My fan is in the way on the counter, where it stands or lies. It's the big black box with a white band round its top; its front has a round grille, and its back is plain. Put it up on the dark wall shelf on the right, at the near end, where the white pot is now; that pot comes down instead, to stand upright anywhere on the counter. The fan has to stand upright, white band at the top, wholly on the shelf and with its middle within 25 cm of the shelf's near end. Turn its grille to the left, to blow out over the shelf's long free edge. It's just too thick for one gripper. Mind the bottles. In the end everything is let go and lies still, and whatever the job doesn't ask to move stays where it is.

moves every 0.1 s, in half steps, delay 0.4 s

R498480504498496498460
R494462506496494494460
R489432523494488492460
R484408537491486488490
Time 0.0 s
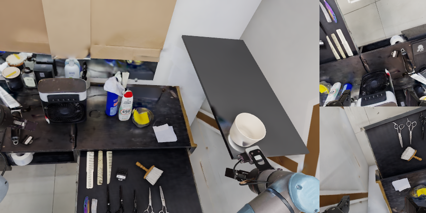C550 R607674328508587548401500517088 L424677356508588546401501515088

R475392569489484488473
R470382595489484488487
R467386614492486490500
R465394624492486490500
R469410615494490492500
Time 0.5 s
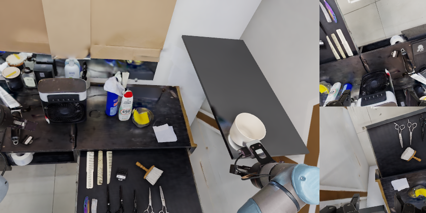C550 R606665331509588546401504512047 L424677356508588546401501515088

R473424603496492494500
R479448573496494496500
R486468547
R491482526
R497492514
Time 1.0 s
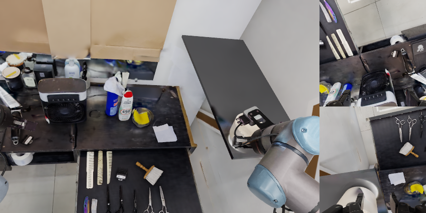C550 R601649348510590543401509504046 L424677356508588546401501515088

R498496506
hold
hold
hold
hold
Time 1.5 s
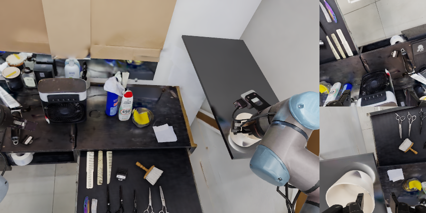C550 R600645354510590542401510503046 L424677356508588546401501515088

hold
R502510506
R505520514
R505526522
R507532528
R507532528
R507534530
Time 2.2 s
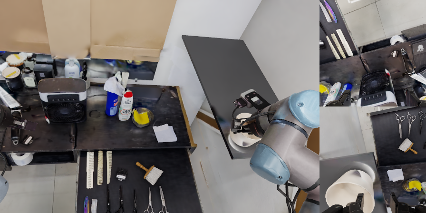C550 R600646354510590542401510503046 L424677356508588546401501515088

R507534528
R507532528
R507532528
R505530526
R505526524
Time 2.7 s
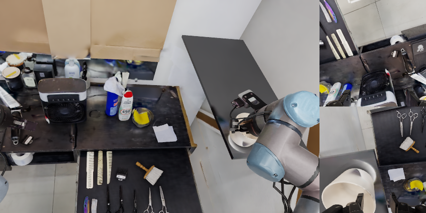C550 R601650358510590542401510503046 L424677356508588546401501515088

R505524522
R505522520
R503520516
R503518516
R503516514
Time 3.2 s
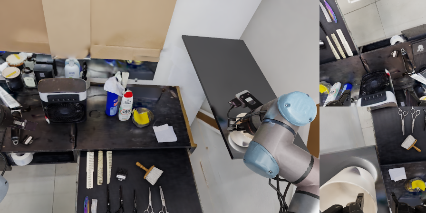C550 R602654362510590542401510503046 L424677356508588546401501515088

R503514514
R503514512
R503512512
R502512510
R502510510
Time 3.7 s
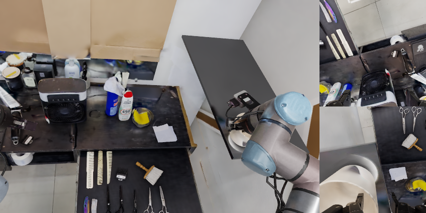C550 R602657364510590542401510503046 L424677356508588546401501515088

R502510508
R500510508
R500508508
R500508508
R500508508
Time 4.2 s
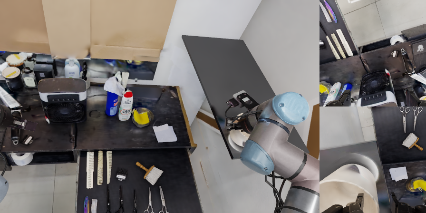C550 R603659365510590542401510503046 L424677356508588546401501515088

R500508508
R500508506
R502508506
R502508506
R502508506
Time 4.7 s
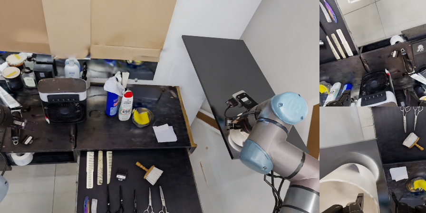C550 R603660366510590542401510503046 L424677356508588546401501515088

R502508508
R500506506
R500504504
R500504504
hold
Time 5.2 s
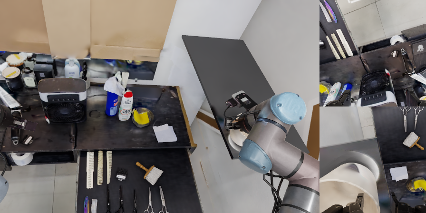C550 R603661367510590542401510503046 L424677356508588546401501515088

hold
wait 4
R500498498500500500460
R500498498500500500460
R500498498500500500460
hold
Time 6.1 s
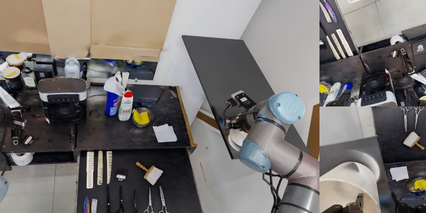C550 R603661368510590542401510503046 L424677356508588546401501515088

R500498500500500500469
R500498500502500500483
R500498500502500500492
R500498500502500500492
R498500500500500500492
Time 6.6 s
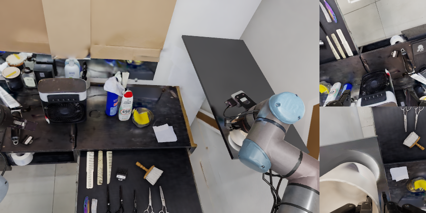C550 R603661367510590542401510503008 L424677356508588546401501515088

hold
hold
hold
hold
hold
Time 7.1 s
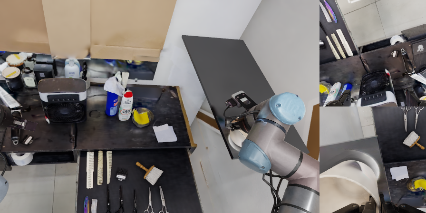C550 R603661367510590542401510503008 L424677356508588546401501515088

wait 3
R498484502
R496466502
R472446505
R450432508
R444438508
R444448508
R448458506
R452466506
R454470506
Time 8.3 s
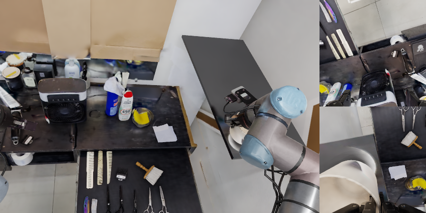C550 R599655368510590541401510503008 L424677356508588546401501515088

R456472506
R458472506
R468478505
R468478505
R468478505
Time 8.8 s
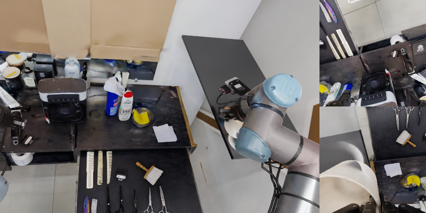C550 R592649369510590541401510503008 L424677356508588546401501515088

R466478506
R466478506
R466478506
R470480505
R472482503
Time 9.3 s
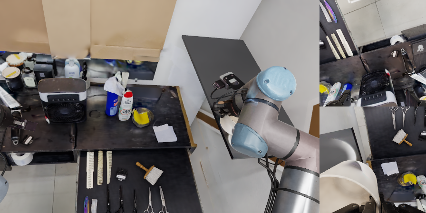C550 R587646370510590541401510503008 L424677356508588546401501515088

R474484503
R478484503
R480486503
R482488503
R484488503
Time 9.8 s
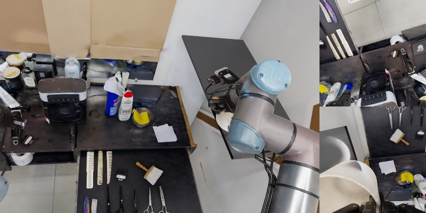C550 R582643371510590541401510503008 L424677356508588546401501515088

R484490503
R486490503
R488490503
R490492502
R490492500
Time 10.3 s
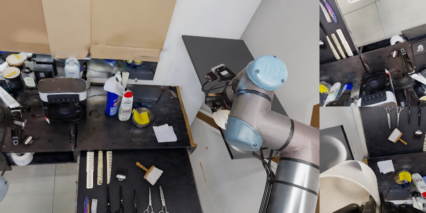C550 R579642371510590541401510503008 L424677356508588546401501515088

R492492500
R492492500
R492494500
R492494502
R492494502
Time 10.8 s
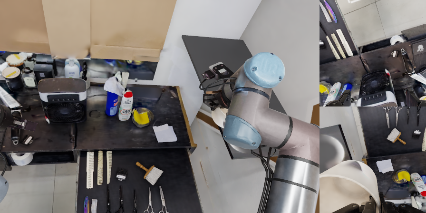C550 R577641371510590541401510503008 L424677356508588546401501515088

R494494502
R494494500
R494494500
R494494500
R494494500
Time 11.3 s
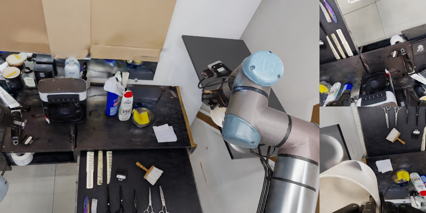C550 R576640372510590541401510503008 L424677356508588546401501515088

R494494500
R496494500
R498496500
hold
hold
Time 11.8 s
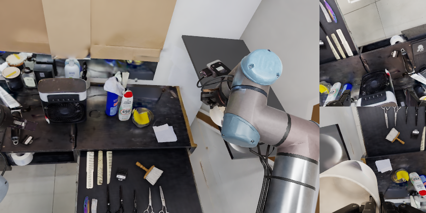C550 R575640372510590541401510503008 L424677356508588546401501515088

hold
R499506512
R492532540
R478570585
R460624632
R434680675
R440656645
R415700662
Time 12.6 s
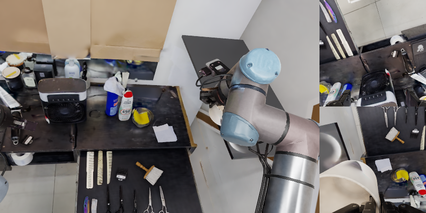C550 R574641375510590542401510503008 L424677356508588546401501515088

R431654617
R402706632
R420662598
R387720613
R410674582
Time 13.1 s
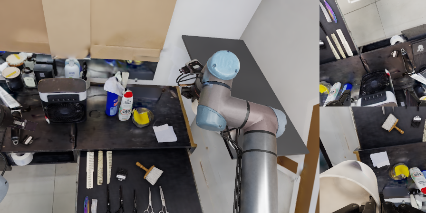C550 R565665398510590542401510503008 L424677356508588546401501515088

R374732588
R401682562
R367736560
R396684541
R367730532
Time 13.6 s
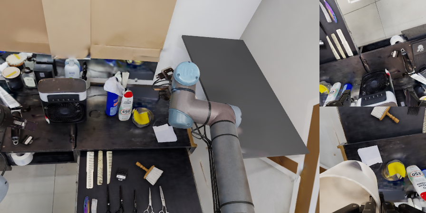C550 R551693414510590542401510503008 L424677356508588546401501515088

R399678519
R378716507
R368734492
R393692489
R393692477
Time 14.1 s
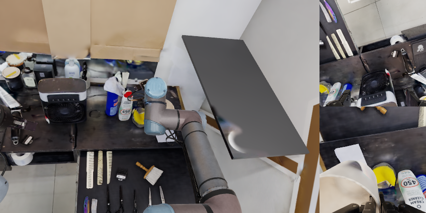C550 R533724422510590542401510503008 L424677356508588546401501515088

R407670470
R425640471
R447600476
R469562483
R484534491
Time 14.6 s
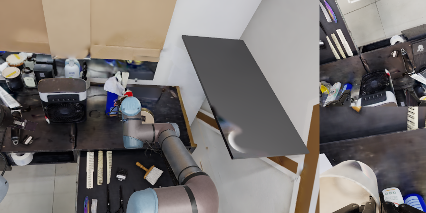C550 R516754421510590542401510503008 L424677356508588546401501515088

R494518494
R498508496
hold
hold
R502494502
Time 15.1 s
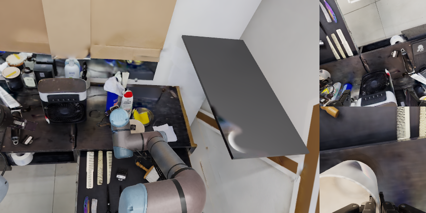C550 R509766418510590542401510503008 L424677356508588546401501515088

R502494502
R502494502
R502494502
R502494504
R500494504
R500494502
